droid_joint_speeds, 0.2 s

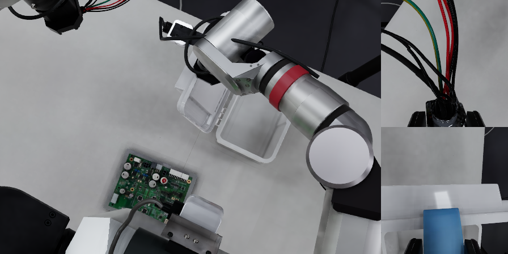R joints -111 -19 94 -58 83 -60 68, 432 85 252, 15 12 -98, 99 -4 14, 38. L joints -74 92 -65 -94 -80 -70 -62, 379 384 312, 6 -7 -100, -75 -66 0, 35. Camera 146 16 1166, 14 6 -99, 41 -91 0

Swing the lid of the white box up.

[0.01, -0.01, -0.01, -0.01, 0.00, 0.00, -0.01, 0.71, 0.00, 0.00, 0.00, 0.00, 0.00, 0.00, 0.00, 1.00]
